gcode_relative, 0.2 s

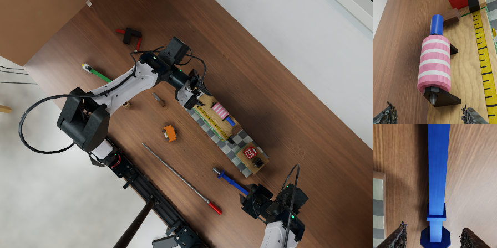R 278 -204 75, -5 32 -95, -99 -17 -1, 37. L 393 137 170, 25 -87 -42, -87 -1 -49, 44. Camera 236 56 911, 7 8 -99, 72 -69 -1

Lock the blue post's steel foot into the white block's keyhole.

T1 G91 G1 X0.3 Y-0.4 Z0.4 A0.0 B0.0 C0.0 S37.6
T2 G91 G1 X0.0 Y0.0 Z0.0 A0.0 B0.0 C0.0 S45.6
